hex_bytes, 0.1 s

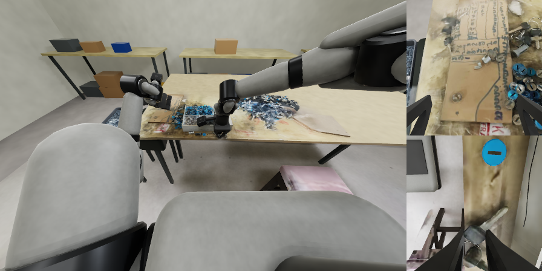R 82 404 401, 0 100 5, 0 -5 100, 22. L -225 302 529, -12 66 74, 98 20 -2, 89. Base. Camera 418, 0 71 70, 100 0 0

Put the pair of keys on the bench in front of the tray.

80580D7FE7F88037FFD32800800800800800800026800800800
